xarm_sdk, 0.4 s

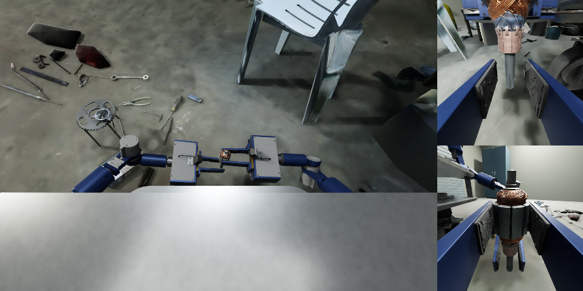R 399 -21 274, 0 99 11, 100 0 0, 36. L 397 -5 199, 0 -98 -21, -100 0 0, 31. Base. Camera 115 0 901, 46 0 -89, 0 -100 0
right.set_servo_cartesian([398.6, -20.7, 274.4, -0.5, -83.8, -89.6])
right.set_gripper_position(355)
left.set_servo_cartesian([397.3, -5.2, 198.9, -179.9, -77.9, -90.1])
left.set_gripper_position(304)
base.move(0.0, 0.0, 0.0)

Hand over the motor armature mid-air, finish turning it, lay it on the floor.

right.set_servo_cartesian([398.2, -20.6, 274.3, -1.9, -83.8, -88.1])
right.set_gripper_position(0)
left.set_servo_cartesian([398.0, -9.1, 198.0, -180.1, -77.9, -89.7])
left.set_gripper_position(0)
base.move(0.0, 0.3, 0.0)
